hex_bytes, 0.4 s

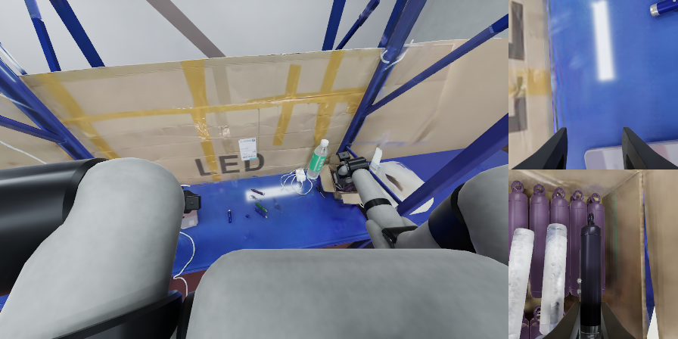R 445 598 513, 35 81 47, 93 -37 -6, 11. L -230 520 342, 42 69 58, 6 62 -78, 32. Base. Camera 652, 0 72 70, 100 1 0

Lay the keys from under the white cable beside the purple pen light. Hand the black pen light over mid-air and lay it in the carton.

8037DE87C80880680FFFF800800800800800800A4C800800800
